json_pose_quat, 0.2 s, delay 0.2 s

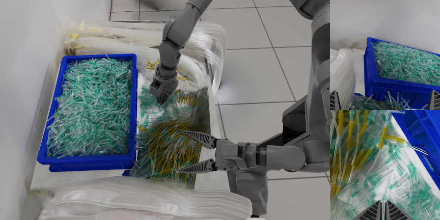R 517 -21 115, 13 1 -99, 95 -29 12, 4. L 360 257 244, 94 0 -35, 11 -94 31, 119. Camera 328 649 1068, 14 -55 -83, -97 -25 0
{"right": {"position": [0.517, -0.021, 0.115], "rotation": [0.033, 0.800, 0.596, 0.055], "gripper": 0.004}, "left": {"position": [0.360, 0.257, 0.244], "rotation": [0.096, 0.809, 0.137, 0.564], "gripper": 0.119}}

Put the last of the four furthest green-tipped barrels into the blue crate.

{"right": {"position": [0.577, -0.019, 0.146], "rotation": [0.060, 0.758, 0.640, 0.106], "gripper": 0.000}}
